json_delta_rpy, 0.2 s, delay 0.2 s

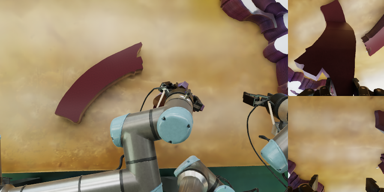R 375 -524 418, 48 1 -88, 0 100 2, 87. L 379 -248 441, 51 -31 -80, 47 88 -3, 42. Camera 147 -1 1236, 25 -15 -96, 0 -99 15

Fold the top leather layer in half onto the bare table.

{"right": {"grip": 1.00}, "left": {"position": {"x": 27.8, "y": -15.4, "z": -34.8}, "rotation": {"roll": -1.7, "pitch": -3.5, "yaw": 0.0}, "grip": 0.05}}
